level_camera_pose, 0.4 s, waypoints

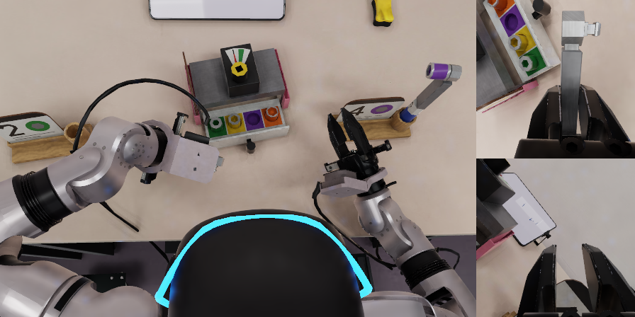R 162 553 243, -41 -27 87, 60 -80 4, 19. L -79 566 189, 37 90 24, -29 35 -89, 14. Camera 671, 0 95 30, 100 0 0
R540638311459473587560420504019 L480642297537590524471535411014

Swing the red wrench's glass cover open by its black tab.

R518641303419471550540409512018 L490624297574557535498555416000
